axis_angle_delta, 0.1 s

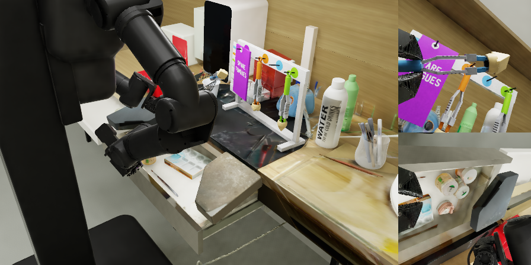R 88 -66 -6, 58 66 -48, 76 -23 61, 8. L 427 -32 175, 83 -42 38, 13 -51 -85, 18. Camera -380 -1075 737, 49 70 -52, 81 -58 -1

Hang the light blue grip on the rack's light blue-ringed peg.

right position: -1.8 -0.6 -2.3; rotation: 0.63 0.72 -0.28 8.9; gripper: 0.0
left position: 0.2 -1.3 0.7; rotation: 0.90 -0.43 0.05 9.6; gripper: 0.0
